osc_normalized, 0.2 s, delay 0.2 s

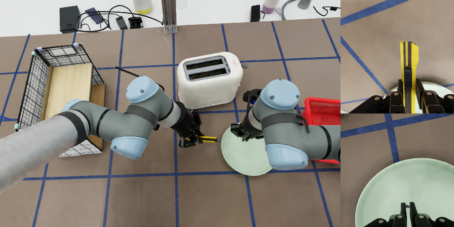R 423 -248 49, 0 0 -100, -17 -99 0, 9. L 415 -85 85, -16 -48 -87, 95 -31 0, 20. Camera 173 -23 799, 43 4 -90, -2 -100 -6

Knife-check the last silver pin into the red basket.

[-0.062, 0.156, 0.161, 0.000, 0.001, 0.082, 1.00, 0.000, 0.000, 0.000, 0.000, 0.000, 0.000, 1.00]
